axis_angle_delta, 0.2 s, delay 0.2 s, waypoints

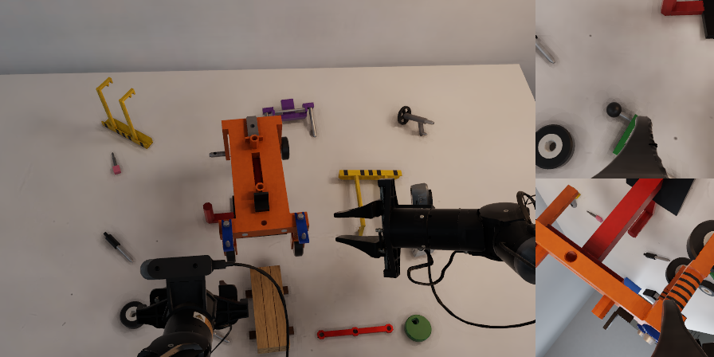R 350 -103 142, 29 84 -46, -80 -5 -60, 31. L 260 121 131, 65 5 -76, 4 -100 -3, 63. Camera 15 26 813, 54 -2 -84, -3 -100 0

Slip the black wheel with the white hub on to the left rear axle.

right position: 0.5 -1.0 0.1; rotation: -0.45 -0.87 0.21 10.3; gripper: 3.1
left position: -0.9 3.9 -2.8; rotation: -0.34 0.77 0.53 5.7; gripper: 6.8
